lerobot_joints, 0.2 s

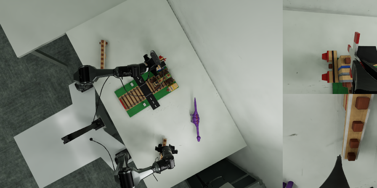R joints -16 93 -60 11 58 106, 297 -349 93, 11 14 -98, -79 61 0, 55. L joints -22 105 -94 24 41 -37, 503 156 221, 72 -1 -70, 3 -100 4, 4. Camera 294 -5 1331, 2 4 -100, 88 -47 0
{"right_j1.pos": -16.2, "right_j2.pos": 93.3, "right_j3.pos": -60.0, "right_j4.pos": 10.6, "right_j5.pos": 58.3, "right_j6.pos": 106.4, "right_grip.pos": 55, "left_j1.pos": -22.0, "left_j2.pos": 105.4, "left_j3.pos": -94.5, "left_j4.pos": 23.8, "left_j5.pos": 41.2, "left_j6.pos": -37.3, "left_grip.pos": 4}

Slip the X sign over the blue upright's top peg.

{"right_j1.pos": -16.2, "right_j2.pos": 93.3, "right_j3.pos": -60.0, "right_j4.pos": 10.6, "right_j5.pos": 58.3, "right_j6.pos": 106.4, "right_grip.pos": 56, "left_j1.pos": -21.4, "left_j2.pos": 106.4, "left_j3.pos": -95.3, "left_j4.pos": 25.5, "left_j5.pos": 43.3, "left_j6.pos": -38.2, "left_grip.pos": 0}
